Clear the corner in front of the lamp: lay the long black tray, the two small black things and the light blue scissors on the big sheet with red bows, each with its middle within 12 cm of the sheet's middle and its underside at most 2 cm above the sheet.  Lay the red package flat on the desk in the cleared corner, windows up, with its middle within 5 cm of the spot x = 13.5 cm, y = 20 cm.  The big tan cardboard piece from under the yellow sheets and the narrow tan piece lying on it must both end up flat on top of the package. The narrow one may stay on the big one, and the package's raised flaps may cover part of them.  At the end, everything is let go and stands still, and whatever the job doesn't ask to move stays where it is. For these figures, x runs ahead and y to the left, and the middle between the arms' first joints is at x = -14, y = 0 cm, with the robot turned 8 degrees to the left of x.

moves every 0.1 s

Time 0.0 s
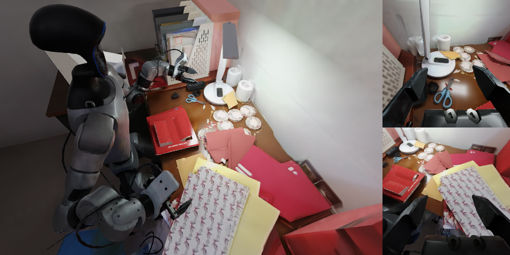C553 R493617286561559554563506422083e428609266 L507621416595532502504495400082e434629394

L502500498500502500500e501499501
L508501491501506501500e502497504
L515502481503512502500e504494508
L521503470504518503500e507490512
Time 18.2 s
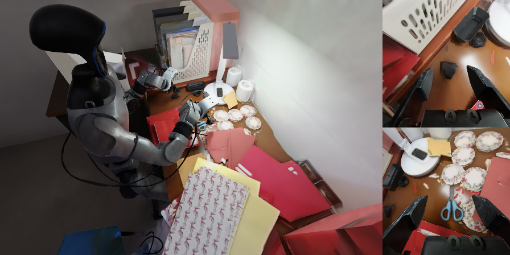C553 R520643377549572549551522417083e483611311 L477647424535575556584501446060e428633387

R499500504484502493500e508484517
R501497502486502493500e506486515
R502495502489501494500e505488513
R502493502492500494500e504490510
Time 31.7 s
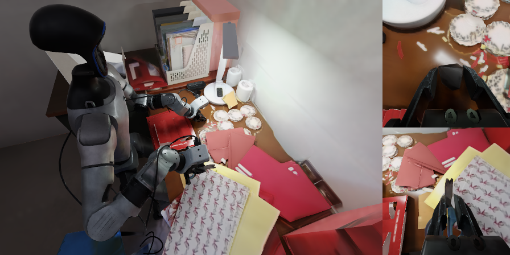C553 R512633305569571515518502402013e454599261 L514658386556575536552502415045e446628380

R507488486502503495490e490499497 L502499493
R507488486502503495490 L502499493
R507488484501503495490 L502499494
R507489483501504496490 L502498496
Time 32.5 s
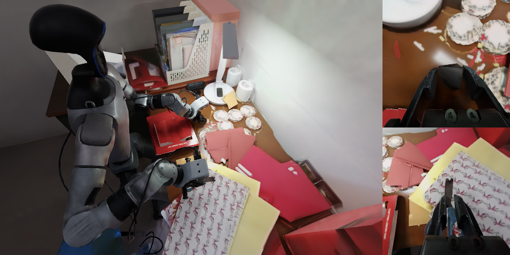C553 R511633295569571513514504401013e446597259 L515658384557575535551502414045e446628380

R507488484501503495490
R508488484501503495490
R507489483500503496490
R506490481500504496490
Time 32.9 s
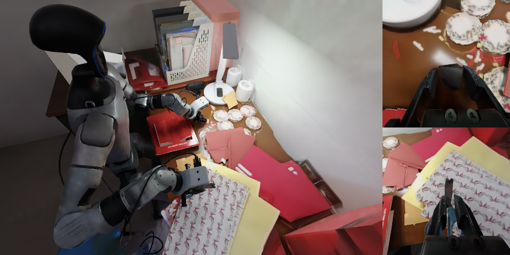C553 R511633289569572511511505401013e442596258 L515658384557575534550501414045e446628380

R506490481500504496490
R507490481501503495490
R507490481500503496490
R507489480500503496490
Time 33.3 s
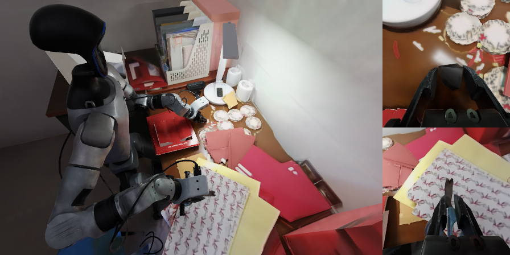C553 R510633283568572510508506401013e439595258 L515658384557575534550501414045e446628380

R506489483500503496490e495503501
R507489483500503495490e495504501
R506491482499503496490
R506490480499503496490
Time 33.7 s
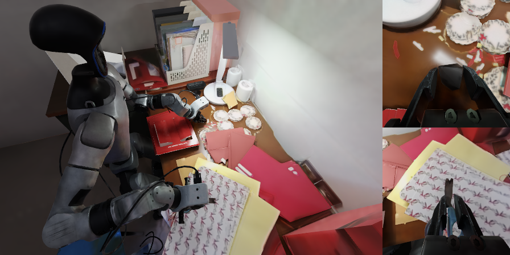C553 R510633278568572509506506400013e437596259 L515658384557575534550501414045e446628380

R505491479499503496490
R505490479500503496490
R506490479499503496490
R506490480499504496490
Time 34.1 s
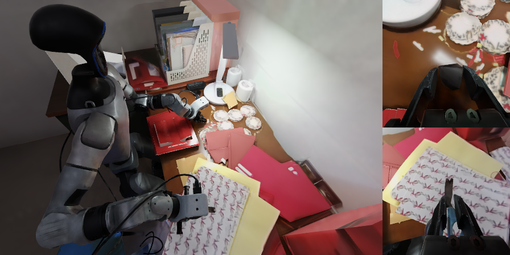C553 R509634272568573507503507400013e435595258 L515658384557575534550501414045e446628380

R506490482499503495490
R506494486499502495490
R507498489499502495490
R507500491499502496490
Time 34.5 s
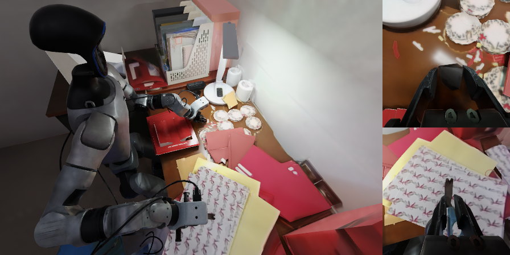C553 R509635269568573506501507400013e434595259 L515658384557575534550502413045e446628380

R507501493499502496490
R507499493499501496490
R507499493499501495490
R507497493499501495490
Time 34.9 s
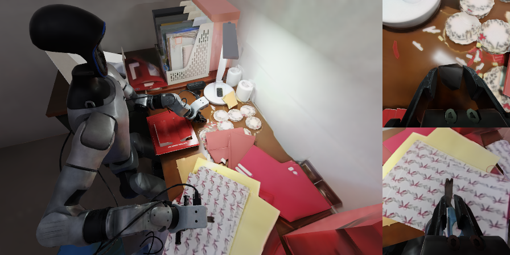C553 R509639267568573506500507400013e434597259 L515658384557575534550502413045e446628380

R507497494499501495490
R507496495499501495490
R508495495499501495490
R508495495499501496490
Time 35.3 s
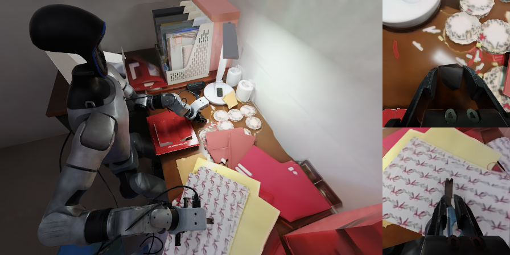C553 R508641267568573505500508400013e434598259 L515658384557575534550502413045e446628380

R508495494499501496490
R507495495499500495490
R507495495499500495490
R507495495498501495490
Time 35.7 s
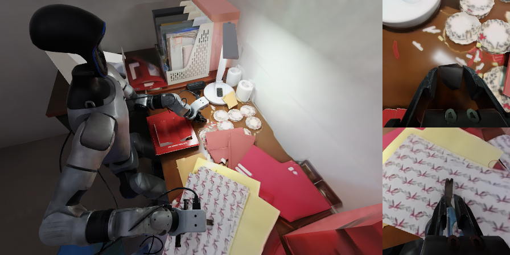C553 R508642266568573506500508400013e434598260 L515658384557575534550502413045e446628380

R507494494498501496490
R508494495499501495490
R508494496499501495490
R508495497498500495490
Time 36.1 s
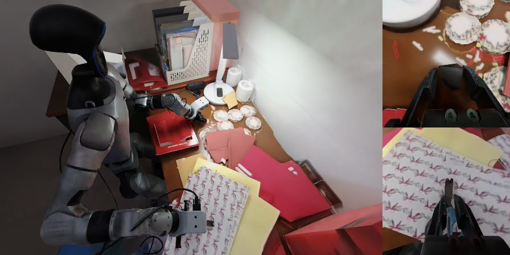C553 R509643266569572505499508400013e434599260 L515658384557575534550502413045e446628380

R506496497498500497490
R505496496498500497490
R504496496
R503495496
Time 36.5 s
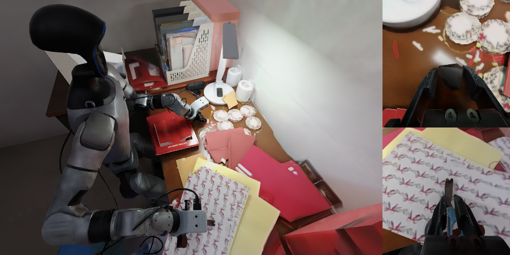C553 R510643266569572506500508400013e434599260 L515658384557575534550502413045e446628380

R503495496
R503495496
R504495496
R503495497
R503496498
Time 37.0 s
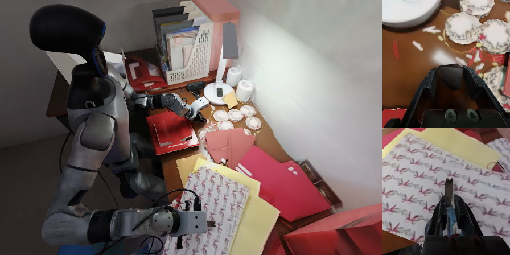C553 R510643265570571505500507400013e434599260 L515658384557575534550502413045e446628380

R502496499
R502497500
R502498501
R501499501
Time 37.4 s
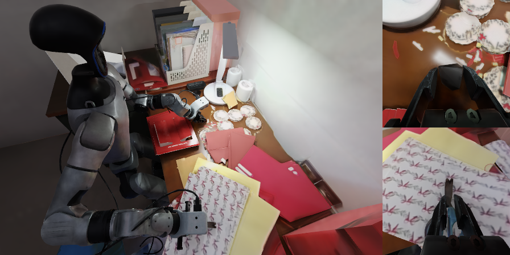C553 R510642265571571504499506400013e434599260 L515658384557575534550502413045e446628380

hold
R500500501501500500525 L500500500500500500515
R501500501501500500525 L500500500500500500515
R500500501500500500518 L500500500500500500513
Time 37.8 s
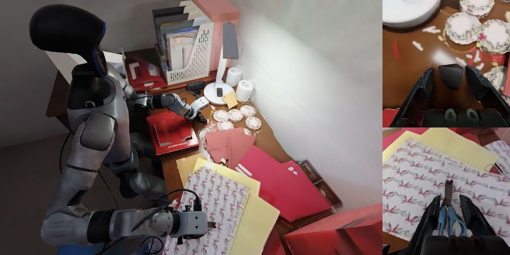C553 R510642265571571504500506400035e434599260 L515658384557575534550502413057e446628380

hold
hold
hold
hold
R500494500 L500494500
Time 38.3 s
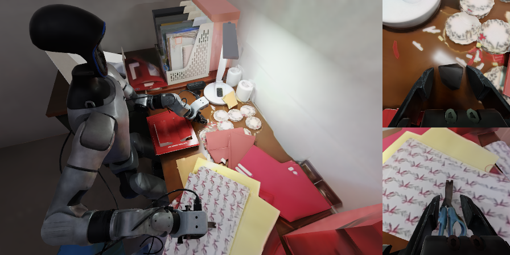C553 R510642265571570504500506400036e434599260 L515658384557575534550502413058e446628380

R500488500 L500489500
R500484501 L501485499
R500483501 L502483498
R500482501 L502482498
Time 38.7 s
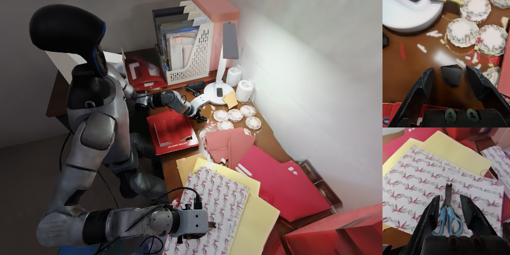C553 R510637265571570504500505400036e434596259 L514654384556575535550502414058e447628380

R500482501 L502482498
R500482501 L502482498
R500487501 L502487497
R501493507501500500525 L500492502500502500468
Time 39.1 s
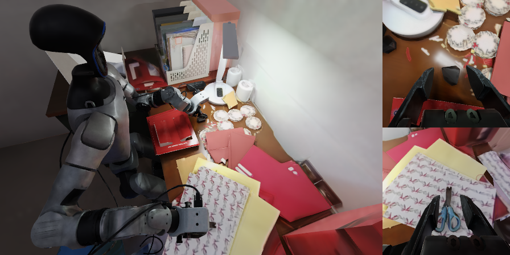C553 R510632265571570504500506400042e434594258 L514650384556575535550502414052e449627380

R501498512501499500525 L499495508501502500468
R501499516501498500514 L499495511501502500481
R501500518 L498495512501502500500
R501501519500498500500 L498496512501502501500
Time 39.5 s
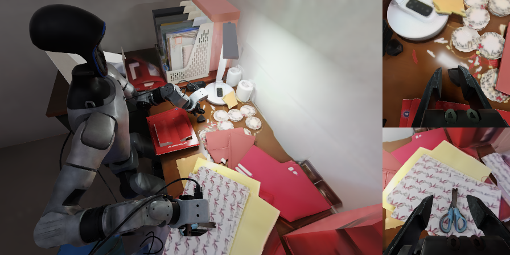C553 R511631270571570505501505400061e435595258 L513649389556575535549504413027e448627382

R501501519500497500500 L498496512502503500500e500500503
R501501518 L498497512502503501500e499500502
R502500518501498500500 L497496514
R502500518 L496498514502501501500
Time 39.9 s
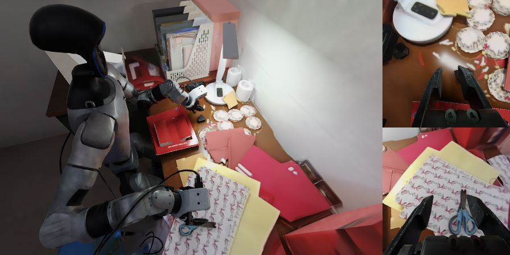C553 R512631275572570506504505400061e437595258 L512648392556575535546506412027e448627383

R501501518501498500500 L497496514502501500500
R501501518501497500500 L497498513502502501500
R501501519 L497498513
R501501519500498500500e508509502 L496498513501502501500
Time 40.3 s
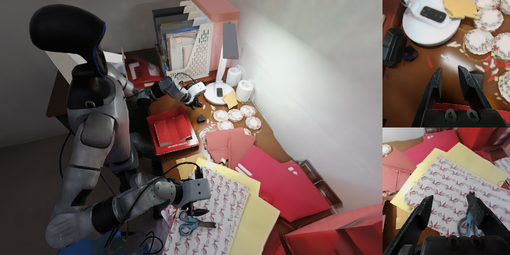C553 R513631282572569508507505400061e439597259 L511647398556574537545510411027e447626387

R501501519500498500500e508510503 L496497513501502501500
R500502518500497500500 L496498512501502501500
R498504517 L497498512501502501500
R499503518501498501500 L497498513501502501500e495495516
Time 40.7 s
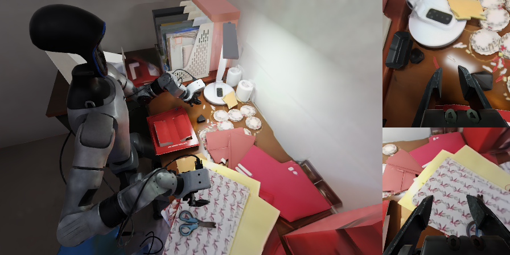C553 R513630288573568509509504401061e442599259 L509647403556574537543512411027e446625391

R500502519501498501500 L496498514501502501500e494494518
R501502519 L497499512501502501500
R500502519500497500500 L498499510
R500502519 L497499512501502501500
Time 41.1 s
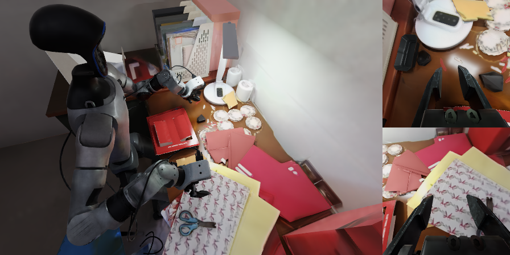C553 R514630293573568511511503401061e446600260 L508646407556574537542514410027e444623395

R500502518500497500500 L496499514
R500501519 L495499515502501501500
R500502518501498501500 L495499514
R500502519501497501500 L496498515502501501500e493491516
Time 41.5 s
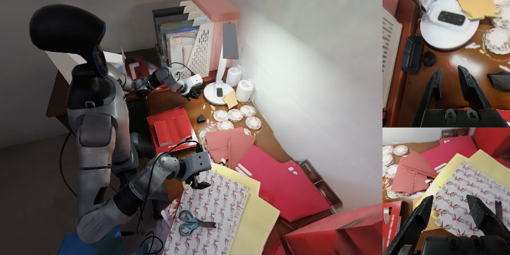C553 R514630300573567513514503401061e450602261 L507645412556574538539517410027e442622399

R500503518500497501500 L496497516e493489517
R500502519 L496499514501501501500
R499502519500497501500 L498498512500501501500
R499502519 L497498515501501501500
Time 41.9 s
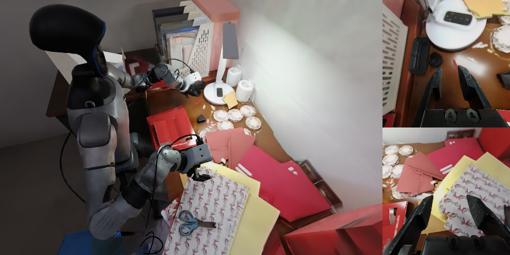C553 R515630306573567514517502401061e455603263 L505645416556574538537519409027e440619404

R499503518500497501500 L496497517
R499503519 L497496518502500500500
R499503519500497501500 L496497518502500500500
R500502519 L496497519503500501500
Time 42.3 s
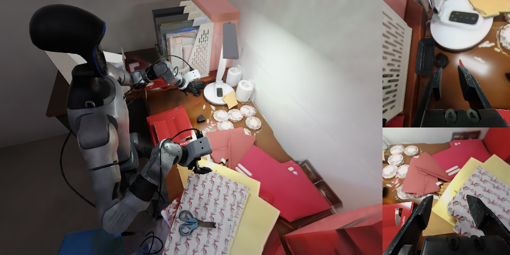C553 R516630312573566516520502402061e459605266 L504645421556574538534521408027e438616407

R499503519500497501500 L495497519
R499503518 L495497520502499501500
R500503518500497501500 L496495520502499500500
R500502519 L496496520502499500500
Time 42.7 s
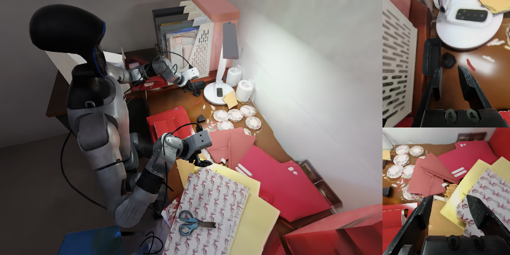C553 R516630318573566518522502402061e464608269 L503644425556574538532523408027e436614410

R500502519500497500500 L496495520502499500500
R500503519 L496496521503499500500
R500502518499497500500 L495496520
R501502517 L497496516
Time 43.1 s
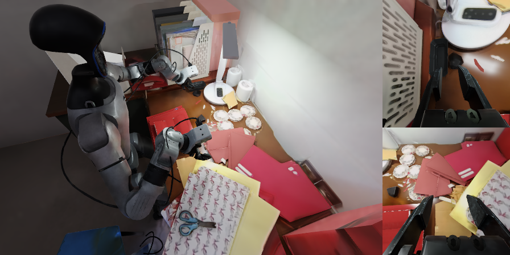C553 R516630324572566520525503403061e467610274 L502644430556573539531526408027e435611412

R501502517499497500500 L498496511
R501503518499497500500 L499497509
R501502518498497499500 L498496509
R501502518498497499500 L499496508
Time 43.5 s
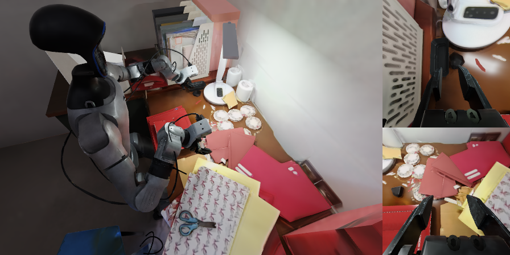C553 R516631329571567521527502404061e470612278 L501644430556573539530526408027e434611412

R501502518499497499500 L499495508
R501502519499497499500 L499496507
R501501519499497499500e511499512 L500497505
R500501518499497499500e511498512 L500498503
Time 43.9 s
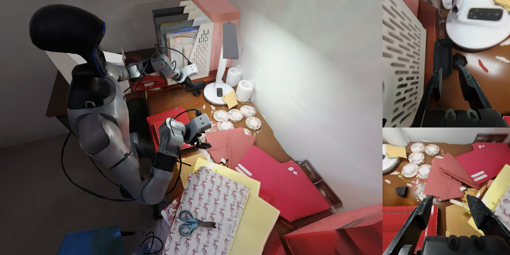C553 R516632335571567523530502405061e473613282 L501643432555573540532526409027e434611412

R500503518
R500503519499497500500
R500502520499497499500
R500502519499497499500
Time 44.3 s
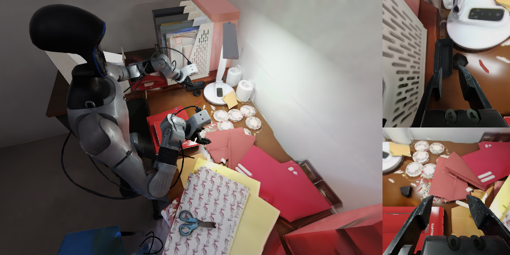C553 R516633341569568524532501405061e476614286 L501643432555573541533526409027e434611412

R500502519499497499500
R501501519499497499500
R500501519499497499500
R499502519499496499500
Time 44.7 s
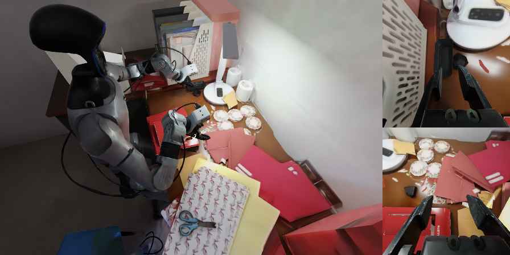C553 R515635347568569525534501406061e477615292 L501643432555573541533526409027e434611412

R499503519499496499500
R499503519499496499500
R499503520499496499500
R499502520499496499500
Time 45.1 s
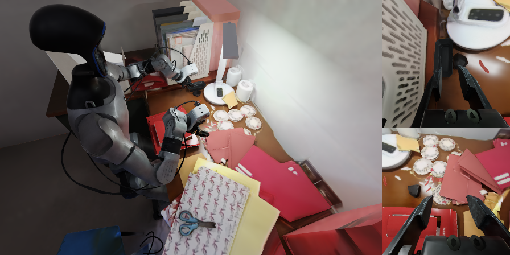C553 R515638352566570526536500407061e478616296 L501643432555573541533526409027e434611412

R498502520499496499500
R498502520499496499500
R499502520500496499500
R499502520500497499500
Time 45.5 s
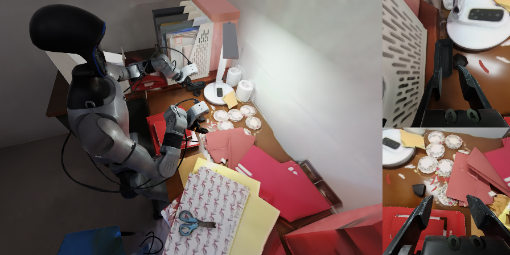C553 R514640357564572527539500408061e479616301 L501643432555573541533526409027e434611412

R499501520500497499500
R498501521500496499500
R498501521500496499500
R498502521500496499500
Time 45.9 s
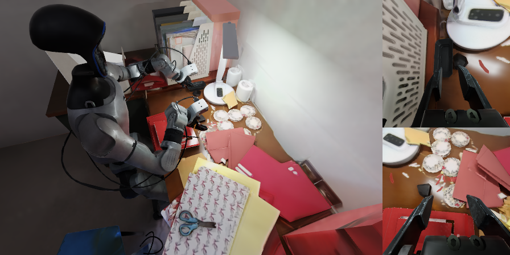C553 R513642363562573528541500409061e479616305 L501643432555573541533526409027e434611412

R498501521499496499500
R498501521499496498500
R499501520500496498500
R499499515500497498500
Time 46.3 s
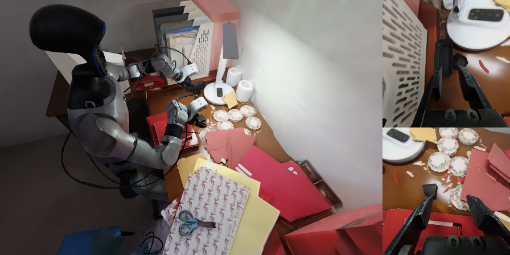C553 R513645367561574529543500410061e479616309 L501643432555573541533526409027e434611412

R499498515500497498500
R498497516500496498500
R498498518500496498500
R499498516500496498500
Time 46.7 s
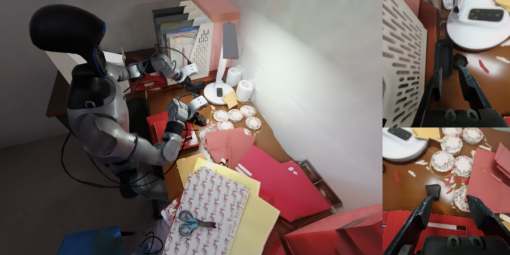C553 R513646370560575529544500410061e479615312 L501643432555573541533526409027e434611412

R498498516501496498500
R498497515501496498500
R498496515501497498500
R499495514500497498500
